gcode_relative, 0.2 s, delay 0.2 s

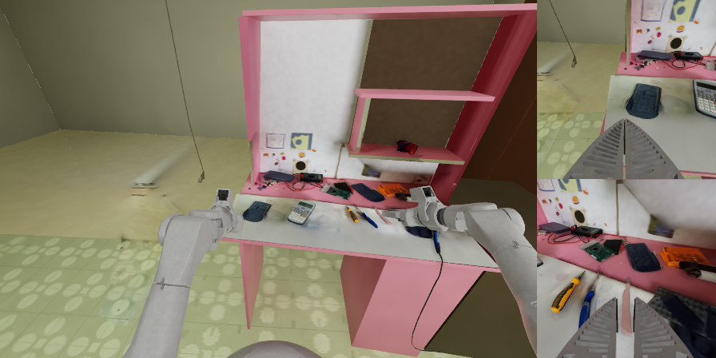R 573 -470 42, 79 16 -59, 20 -98 0, 27. L 508 142 78, 80 -7 -59, -8 -100 0, 0. Base. Camera -116 26 607, 86 -1 -50, -1 -100 0

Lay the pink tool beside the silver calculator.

T1 G91 G1 X-0.5 Y-1.4 Z-11.7 A0.4 B-0.1 C-0.3 S28.0
